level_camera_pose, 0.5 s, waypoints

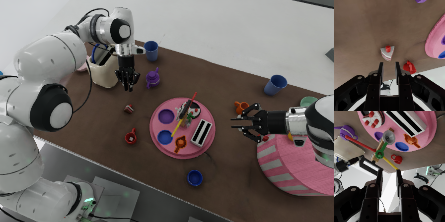R 244 614 247, -73 64 25, 5 41 -91, 23. L -196 757 489, -3 81 -58, 89 -24 -38, 24. Camera 859, -1 90 43, 100 1 0
R561654312427564525505541409023 L451689372497581442589476462024

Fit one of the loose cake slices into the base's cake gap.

R575648309441578519534546418023 L451702368493578438588476459024
